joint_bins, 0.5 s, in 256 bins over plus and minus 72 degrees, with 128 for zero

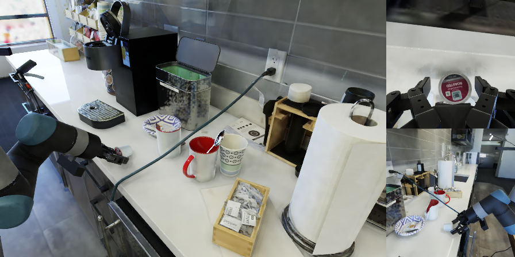R joints -199 -71 151 -212 -69 159, 481 69 25, 70 13 -70, -18 98 1, 67. Camera 227 -578 528, 57 63 -52, 75 -66 2

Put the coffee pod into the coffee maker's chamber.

129 129 129 125 128 128 81
